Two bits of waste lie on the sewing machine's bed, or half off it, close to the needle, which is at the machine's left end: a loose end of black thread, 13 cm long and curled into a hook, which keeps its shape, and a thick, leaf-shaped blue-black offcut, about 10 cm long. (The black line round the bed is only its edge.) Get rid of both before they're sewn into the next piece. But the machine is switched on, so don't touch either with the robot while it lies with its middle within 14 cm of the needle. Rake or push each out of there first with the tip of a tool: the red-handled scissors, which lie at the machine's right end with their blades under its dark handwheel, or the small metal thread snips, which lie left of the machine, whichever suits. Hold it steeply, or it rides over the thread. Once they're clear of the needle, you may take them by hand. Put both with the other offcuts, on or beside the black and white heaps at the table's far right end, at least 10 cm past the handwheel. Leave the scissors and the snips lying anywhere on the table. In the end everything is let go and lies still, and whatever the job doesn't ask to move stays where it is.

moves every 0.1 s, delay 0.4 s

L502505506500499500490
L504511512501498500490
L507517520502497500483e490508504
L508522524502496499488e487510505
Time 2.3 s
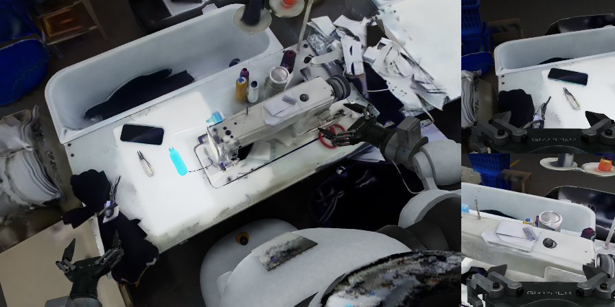C573 R569690337445556562573497568102e629655202 L415693258481558579598503521102e483645125

L511522525501496499492
L509522525501496500488
L510523526502496499489e491519513
L510525526502496499493e489519514
L508517517
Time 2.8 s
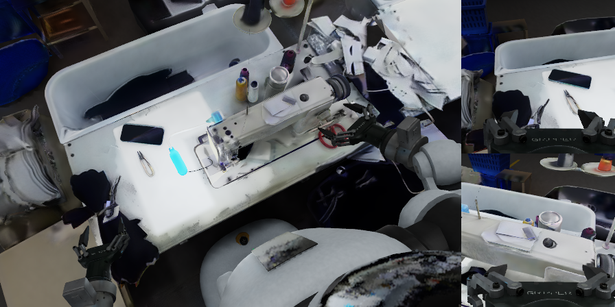C573 R569690337445556562573497568102e629655202 L417700266476556579596504527083e481649127

L507516517501497499489
L506520522501495500489
L510525527501496499493e493521519
L506517517e486510510
L507517517501498500489
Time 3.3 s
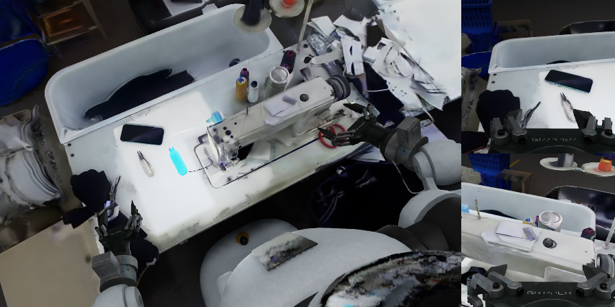C573 R569690337445556562573497568102e629655202 L421710278471554579594503533071e478658134

L507521523502496500489
L511526527502495499493
L506517516500497499500e490511513
L507519516500498499500e485509512
L506522521501497501500
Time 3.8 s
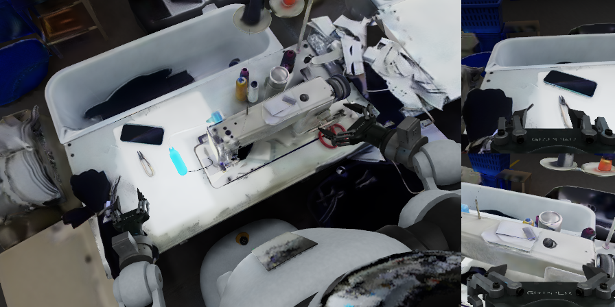C573 R569690337445556562573497568102e629655202 L424719288465552578592502540056e477667142

L511528524501496499500
L506519515e493510515
L503518510e485505509
L502520509500499501500
L504522508
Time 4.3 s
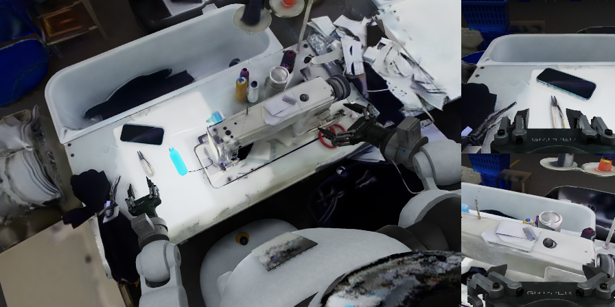C573 R569690337445556562573497568102e629655202 L427729299460551576589500546052e476675152

L503519507e491504509
L501514506e486503507
L502510504
L502509503
L500508502
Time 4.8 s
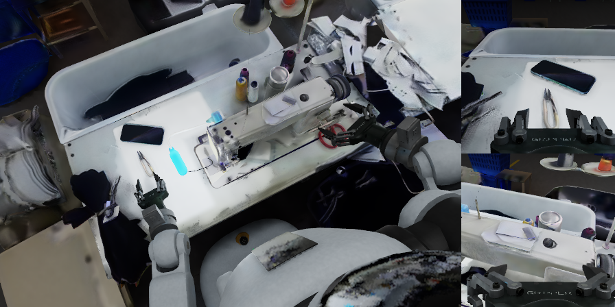C573 R569690337445556562573497568102e629655202 L429738304458550576588500548052e475679158

L501507502e490500503
L502507502e488500503
L501506503
L500507502
L500504501
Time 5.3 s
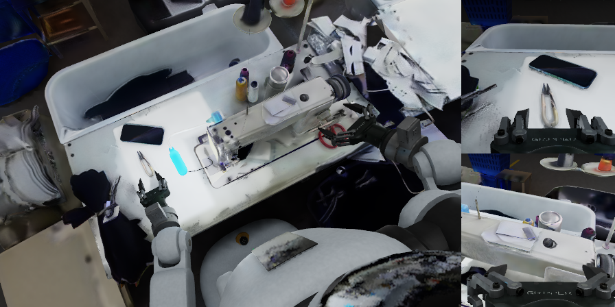C573 R569690337445556562573497568102e629655202 L429743306458551576588500548052e471680161

L501502501
Le495500501
Le495500501
hold
hold
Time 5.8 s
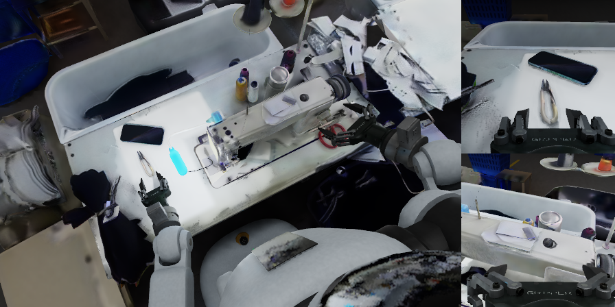C573 R569690337445556562573497568102e629655202 L429745307458551575588500548052e468681162

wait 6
L499502501
L498503503500499500500
L498504504
L498504504501498500500
L497504504
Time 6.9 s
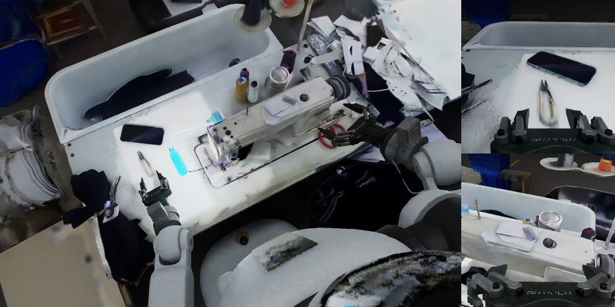C573 R569690337445556562573497568102e629655202 L430745307458551576588500548052e467681162

L499504504e492501505
L498504504500499500500e490501505
L498504504
L498504503
L499505502
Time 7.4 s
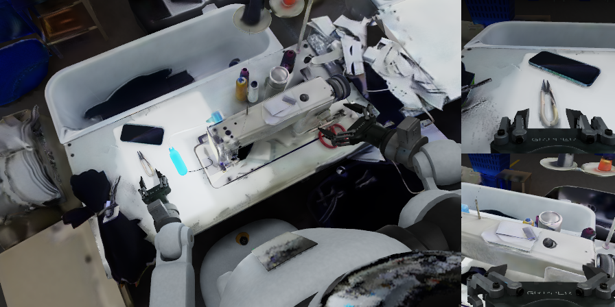C573 R569690337445556562573497568102e629655202 L428747309457550575586500550052e468682165

L500506501
L502505500
L502505500
L502506501e493500503
L501505501e492500503
